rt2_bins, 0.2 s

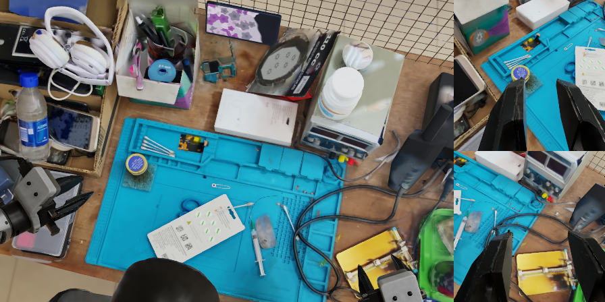R 188 -251 216, 74 40 -55, 55 -82 15, 45. L 184 227 178, 69 -53 -50, -59 -80 3, 25. Camera 76 -48 1021, 26 8 -96, 28 -96 0

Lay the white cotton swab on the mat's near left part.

0 133 134 122 120 121 139 115 132 114 114 126 126 112 178
